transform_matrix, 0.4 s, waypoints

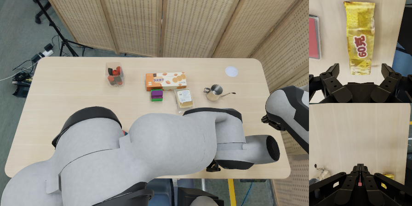R 389 -448 224, -1 0 -100, -100 1 1, 1. L 246 -226 86, 0 35 -94, -100 2 1, 85. Camera 161 -7 872, 37 2 -93, 9 -100 1
right matrix: -0.008 -1.000 -0.005 0.389 -1.000 0.008 0.001 -0.448 -0.001 0.005 -1.000 0.224; gripper: 0.001
left matrix: -0.017 -1.000 0.001 0.246 -0.938 0.017 0.346 -0.226 -0.346 0.005 -0.938 0.086; gripper: 0.085

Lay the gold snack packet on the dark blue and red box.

right matrix: -0.015 -1.000 -0.007 0.389 -1.000 0.015 0.002 -0.449 -0.002 0.007 -1.000 0.224; gripper: 0.000
left matrix: -0.004 -1.000 -0.003 0.245 -0.936 0.003 0.351 -0.237 -0.351 0.004 -0.936 0.041
